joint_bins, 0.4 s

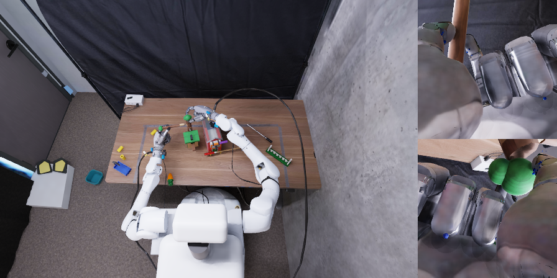R joints -9 -27 -49 -89 -1 -11 24, 636 121 301, -13 70 -70, -99 -16 1, 37, tips -60 -139 235, -57 -189 236, -28 -145 135, -6 -146 132, 13 -153 122. L joints 65 34 11 -98 -57 -11 4, 597 244 257, 46 -80 39, 81 19 -56, 12, tips -66 156 214, -66 177 216, -37 152 123, -16 154 122, 3 162 113. Camera -103 -32 1455, 46 2 -89, 1 -100 -2

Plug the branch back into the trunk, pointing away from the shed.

128 128 128 128 127 129 127 0 128 128 128 128 128 128 128 128 128 128 128 128 128 128 128 130 125 130 122 133 128 139 0 128 128 128 128 128 128 128 128 128 128 128 128 128 128 128
